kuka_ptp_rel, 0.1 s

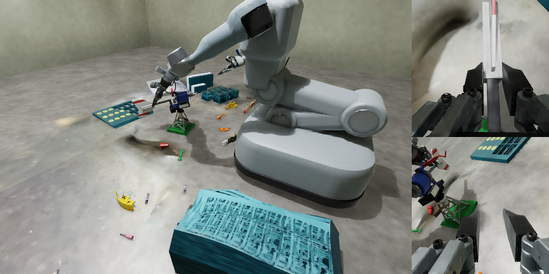R joints -11 7 -70 75 95 10 -53, 437 -405 299, 58 69 -43, 52 -72 -46, 25. L joints 5 -77 50 -59 -118 -7 -76, 647 130 201, 43 35 -83, 65 -76 1, 17. Camera -277 1069 770, 41 -73 -54, -87 -49 1

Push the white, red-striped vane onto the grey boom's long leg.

R: GRIP(25.0)
L: PTP_REL {A1 -0.26, A2 -0.08, A3 0.38, A4 0.18, A5 0.08, A6 1.53, A7 1.26}
L: GRIP(0.0)
